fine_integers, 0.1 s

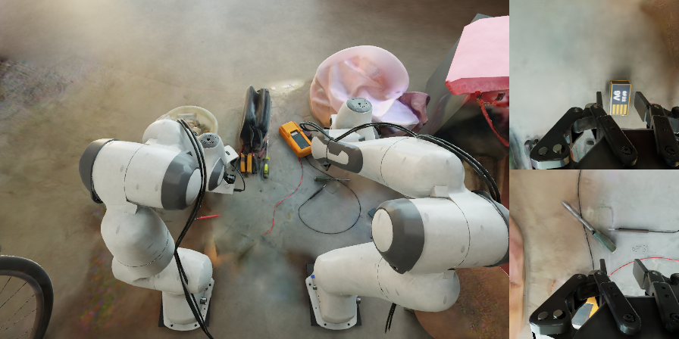R 401 -267 160, -1 0 -100, -69 73 0, 39. L 376 160 23, 0 -1 -100, 14 99 -1, 46. Camera -120 32 1117, 46 -1 -89, -1 -100 1
40077,-26720,15974,11558,-29106,8,3942,37563,16043,2314,-2245,-31331,183,4620

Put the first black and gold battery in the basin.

40469,-26459,13812,12587,-28737,-48,3997,37638,16216,2112,-2433,-31330,8,4607
